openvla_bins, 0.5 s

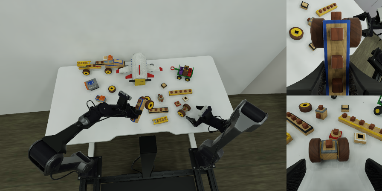R 304 105 1035, -59 -28 76, 72 -62 32, 93. L -29 80 876, 70 7 71, 66 31 -69, 31. Camera 1007, -1 -50 -87

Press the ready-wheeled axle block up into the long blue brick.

123 129 135 128 122 123 241 128 128 128 128 128 128 0
